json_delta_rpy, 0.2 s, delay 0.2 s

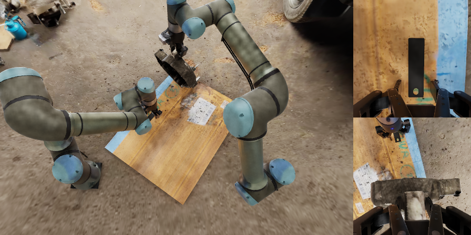R 565 1 328, 1 0 -100, 77 64 1, 49. L 355 136 52, 0 0 -100, 59 81 0, 58. Camera -142 3 1117, 41 -1 -91, 1 -100 1

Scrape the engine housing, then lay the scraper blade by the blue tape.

{"right": {"grip": 0.13}, "left": {"position": {"x": 0.0, "y": 0.8, "z": 0.4}}}
